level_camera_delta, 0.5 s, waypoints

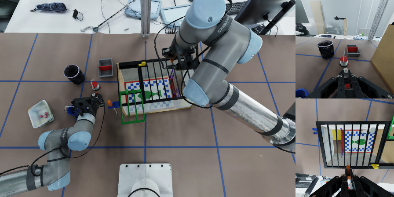R 123 513 392, -4 95 30, -99 0 -13, 12. L -297 736 287, -12 54 83, 99 0 13, 17. Camera 796, 1 94 35, 100 -1 0

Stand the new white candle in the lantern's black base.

R500500500500500500488 L501508499500500500483
